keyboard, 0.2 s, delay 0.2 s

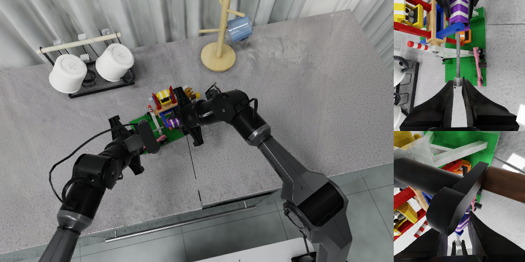R -69 643 305, -64 75 17, 37 49 -79, 25. L -164 633 254, 13 78 61, 37 53 -76, 10. Camera 759, -1 92 40, 100 1 0

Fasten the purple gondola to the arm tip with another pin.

R> x25 L> d3 w2 x10
